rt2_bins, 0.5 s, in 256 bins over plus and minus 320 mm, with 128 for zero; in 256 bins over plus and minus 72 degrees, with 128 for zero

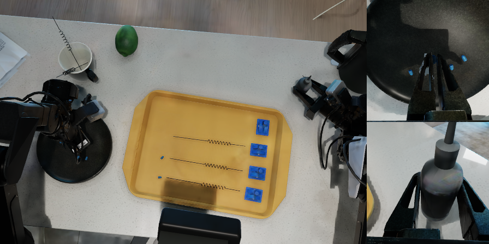R 582 -224 59, 58 80 -18, 81 -59 -1, 34. L 345 332 56, 10 -8 -99, -68 -74 -1, 4. Camera 144 24 1118, 26 4 -96, 17 -99 0

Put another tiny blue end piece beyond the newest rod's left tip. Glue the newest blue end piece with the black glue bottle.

0 128 128 128 128 128 128 198 141 78 132 132 131 136 255
